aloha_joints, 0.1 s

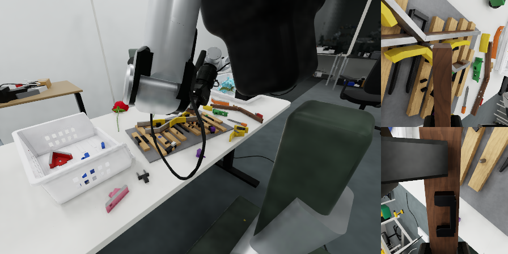R joints -26 -33 36 -104 -69 66 -67, 199 -2 148, -17 69 -70, 16 -68 -71, 24. L joints -17 21 -18 -104 54 65 57, 278 29 146, 15 -69 -71, 17 -69 70, 11. Camera -295 509 447, 62 -62 -48, -70 -71 0
[-0.289, 0.366, -0.311, -1.821, 0.944, 1.138, 1.002, 0.13, -0.459, -0.576, 0.624, -1.807, -1.211, 1.157, -1.166, 0.26]

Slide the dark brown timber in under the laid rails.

[-0.289, 0.366, -0.311, -1.821, 0.944, 1.138, 1.002, 0.24, -0.459, -0.576, 0.624, -1.807, -1.211, 1.157, -1.166, 0.13]
